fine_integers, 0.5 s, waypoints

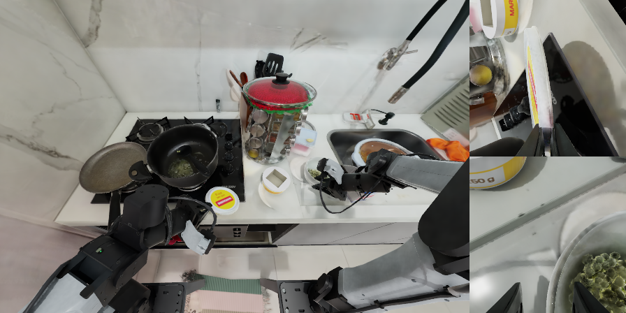R 323 -320 39, 39 51 -77, 86 -50 11, 35. L 214 72 104, 52 -60 -60, -45 40 -79, 8. Camera 59 -3 554, 60 -2 -80, -1 -100 1
32291,-31995,3859,-23438,-14174,-9258,3468,21397,7170,10400,-9988,23918,-12235,787

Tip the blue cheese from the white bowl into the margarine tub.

32442,-32031,3654,-23507,-14118,-9302,3350,21402,7168,10412,-9987,23915,-12236,0
